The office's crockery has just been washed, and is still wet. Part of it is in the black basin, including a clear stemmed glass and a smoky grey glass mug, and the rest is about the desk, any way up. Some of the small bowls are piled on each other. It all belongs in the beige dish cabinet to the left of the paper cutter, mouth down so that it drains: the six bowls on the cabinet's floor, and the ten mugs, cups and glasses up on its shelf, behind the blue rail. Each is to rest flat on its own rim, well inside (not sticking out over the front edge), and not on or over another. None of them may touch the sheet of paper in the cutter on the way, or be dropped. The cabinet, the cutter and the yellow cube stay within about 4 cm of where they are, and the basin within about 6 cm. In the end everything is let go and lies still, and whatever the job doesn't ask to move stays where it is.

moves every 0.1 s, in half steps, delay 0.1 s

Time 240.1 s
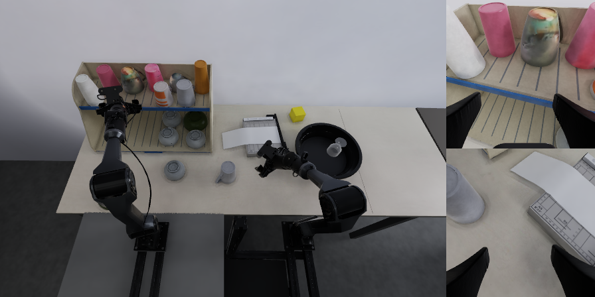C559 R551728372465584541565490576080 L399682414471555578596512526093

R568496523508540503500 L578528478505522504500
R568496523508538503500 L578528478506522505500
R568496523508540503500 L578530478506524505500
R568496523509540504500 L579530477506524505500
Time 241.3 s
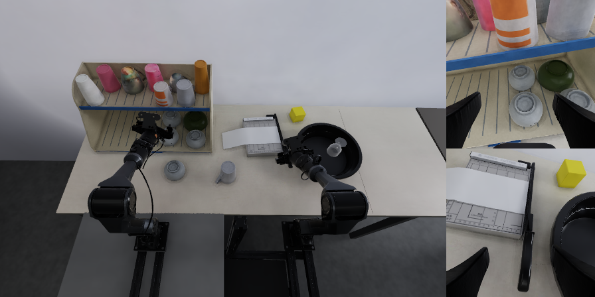C559 R580725383494575566596486524080 L434699403501552585598517489093

R572502511508538503500 L580532462501534498500
R572504511508538503500 L580532462501534498500
R573506512508538503500 L580532462501534496500
R573504516509538502500 L583534459500534497500
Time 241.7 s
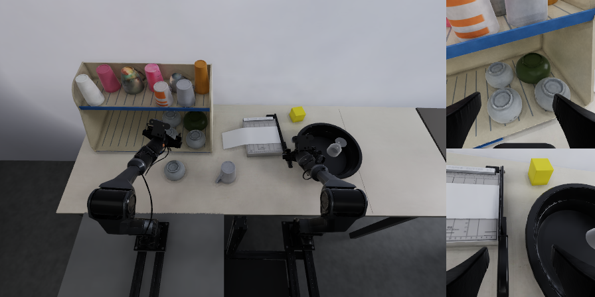C559 R592724386509571570599487501080 L447705397517552584594517470093

R571502518510538503500 L581534458498534496500
R572502521512538504500 L581536458498534496500
R573504519511538506500 L579538457496536495500
R571506518512538504500 L580540455495538496500
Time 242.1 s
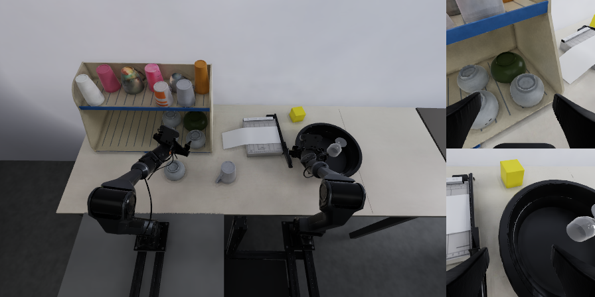C559 R602725389522567571597488481080 L459709392533552579587516454093

R571508518512534501500 L580538452494538495500
R571510515510536503500 L580538452494538495500
R571510515510536503500 L580538449494538495500
R571512515510534500500 L580538449494538495500
